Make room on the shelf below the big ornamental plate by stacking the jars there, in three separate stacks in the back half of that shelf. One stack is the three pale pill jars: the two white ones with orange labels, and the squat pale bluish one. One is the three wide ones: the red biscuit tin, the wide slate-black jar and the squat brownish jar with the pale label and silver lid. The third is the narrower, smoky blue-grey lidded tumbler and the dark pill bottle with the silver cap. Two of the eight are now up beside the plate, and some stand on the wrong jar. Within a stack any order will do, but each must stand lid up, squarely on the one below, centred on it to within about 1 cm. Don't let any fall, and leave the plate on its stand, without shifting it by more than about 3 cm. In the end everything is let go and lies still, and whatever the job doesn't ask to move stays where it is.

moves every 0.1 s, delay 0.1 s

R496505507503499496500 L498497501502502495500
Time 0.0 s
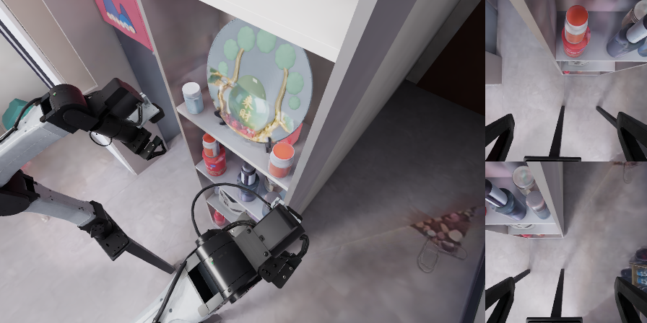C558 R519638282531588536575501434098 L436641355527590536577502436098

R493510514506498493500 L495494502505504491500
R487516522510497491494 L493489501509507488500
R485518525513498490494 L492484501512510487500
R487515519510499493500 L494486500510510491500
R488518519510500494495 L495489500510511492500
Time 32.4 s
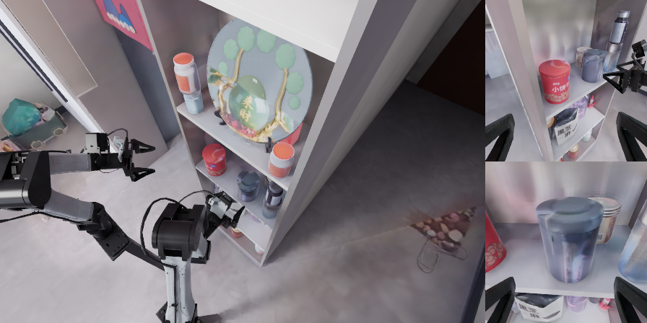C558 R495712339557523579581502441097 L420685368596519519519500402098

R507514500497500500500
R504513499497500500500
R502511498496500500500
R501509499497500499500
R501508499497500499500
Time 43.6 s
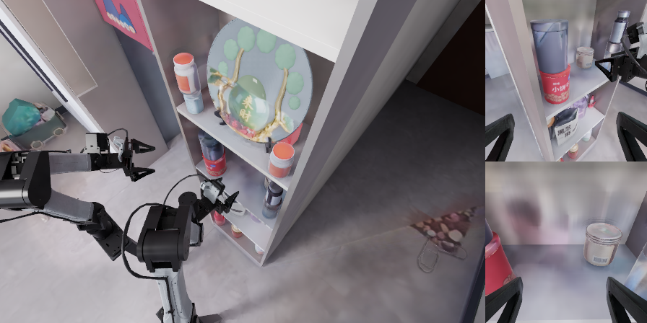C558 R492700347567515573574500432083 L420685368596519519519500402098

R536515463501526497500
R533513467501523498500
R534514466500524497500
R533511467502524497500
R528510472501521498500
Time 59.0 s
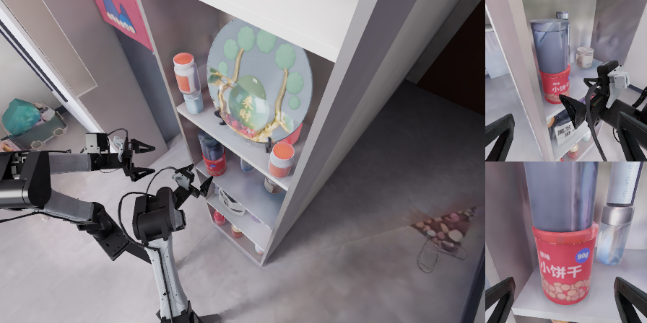C558 R462709369556498583583501444098 L420685368596519519519500402098

hold
hold
hold
R509501513
R518502525
R524503533500498500500
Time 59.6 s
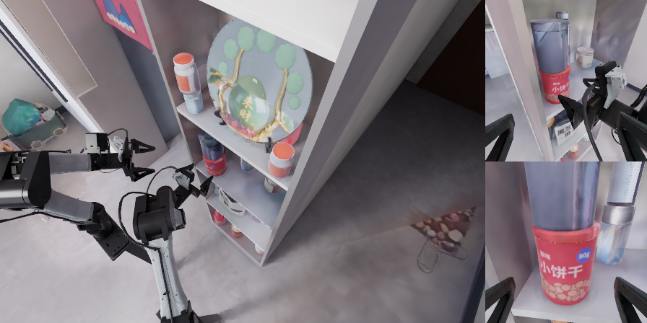C558 R463710371557499582583500443098 L420685368596519519519500402098

R526502534
R521500532501496500500
R510499523502495500500
R506499519501495500500
R506501518500496500500
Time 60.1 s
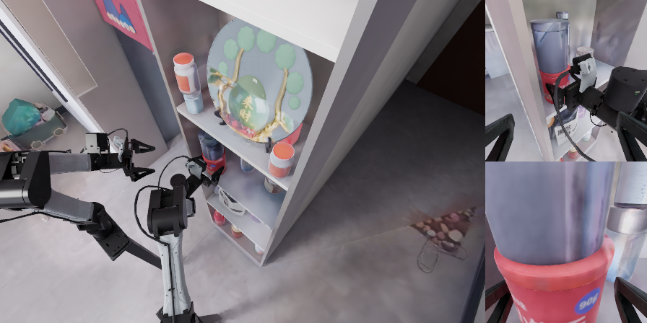C558 R473710382558499581581501442098 L420685368596519519519500402098

R506500517500496500500
R507499513501497500500
R503499508501497500477
R501501505500497500477
R500501504500497500489
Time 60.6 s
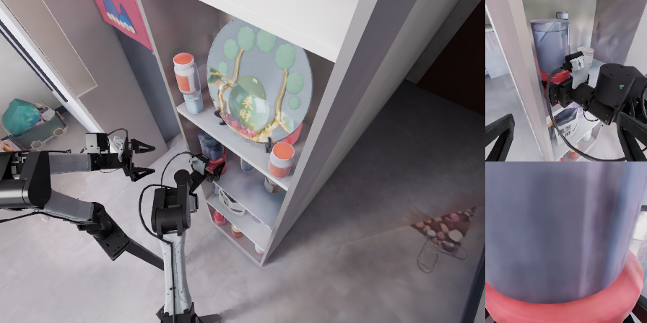C558 R475710386557498582582501443087 L420685368596519519519500402098

R500501503500498500489
R500501503500498500489
R498490502
R495479499
R495479499
R496480499
R496481498
R496480498
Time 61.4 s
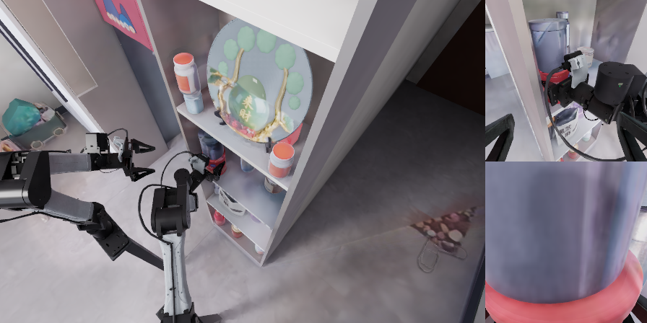C558 R475710387557500582582499443087 L420685368596519519519500402098

R496481498
R496481499
R497481500503500501490
R499482501504500501490
R499483502504500501490
R499483502505500501490
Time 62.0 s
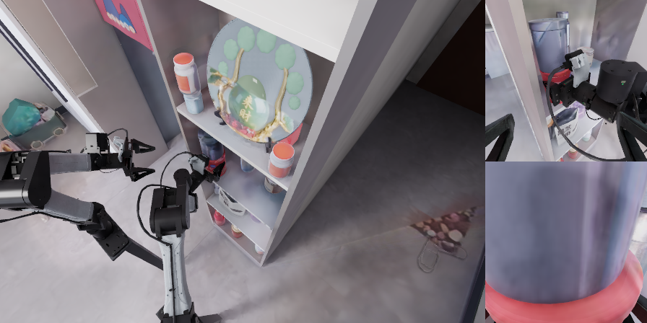C558 R474710386556502583583498444087 L420685368596519519519500402098

R499483503505500501490
R499484503505500501490
R499486503504500501490
R499490502503500501490
R500495502
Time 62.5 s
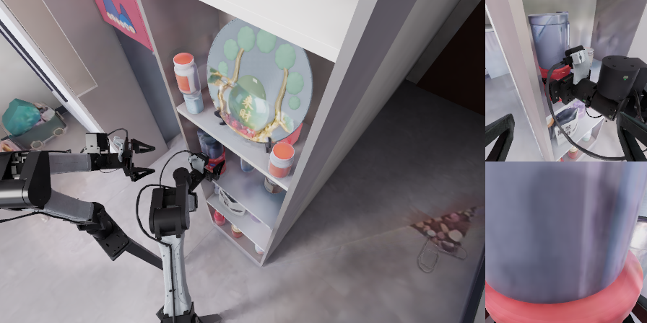C558 R474707386556500583583499444087 L420685368596519519519500402098

R500498501
hold
hold
R511495493502504501490
R522491485503508501490
R531490475502512501490
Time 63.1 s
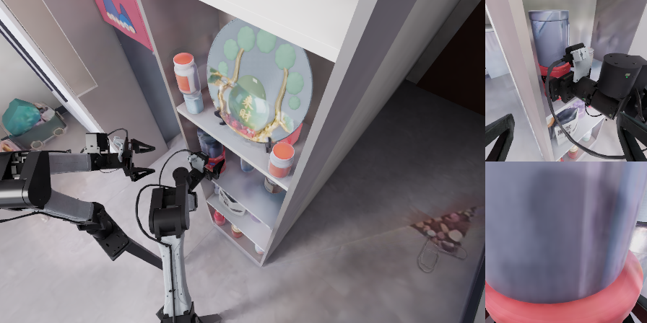C558 R474705386556499583583501444087 L420685368596519519519500402098

R539492468500515501490
R538496471499514501490
R539497470499515501490
R538498468498515501490
R533500470498513500490
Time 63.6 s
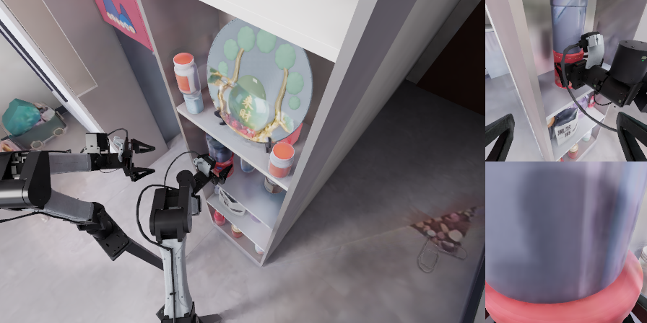C558 R485700377566497575575503434087 L420685368596519519519500402098

R536498470498514500490
R539498469498515500490
R535499472497513500490
R539499475496514500490
R540499478495513500490
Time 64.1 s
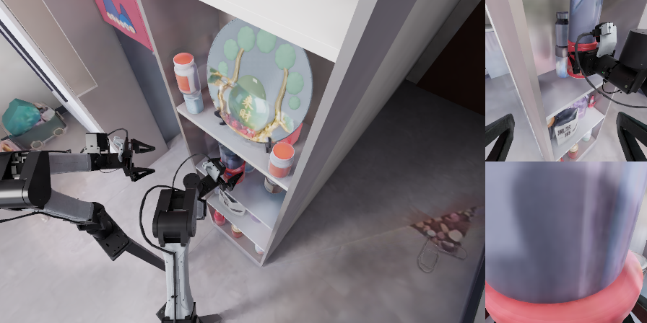C558 R496696368577496564564504423087 L420685368596519519519500402098

R536501481494512500490
R534494485495511500490
R532487489496510500490
R523482492497507500490
R516479493498505500490
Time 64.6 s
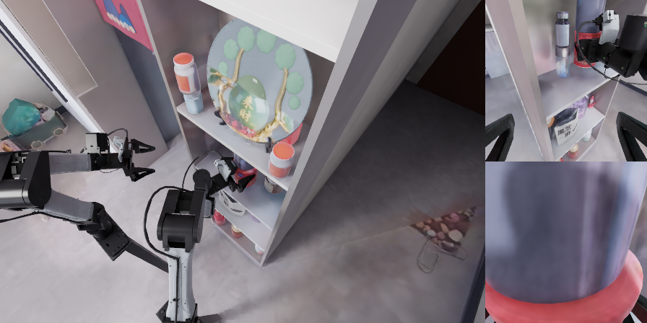C558 R508690364584498555555502416087 L420685368596519519519500402098

R509486495499503500490
R506496495498503500490
R506507495497503500490
R506509496496502500490
R506509496496502500490
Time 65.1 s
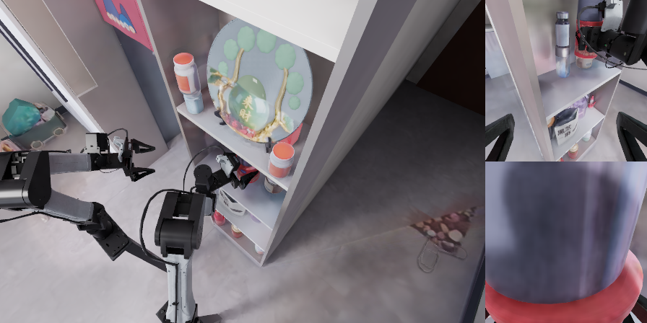C558 R510684363585497553553503416087 L420685368596519519519500402098

R506509496496502500490
R506509496497502500490
R505508496497502500490
R503507497
R501507498
R500506499
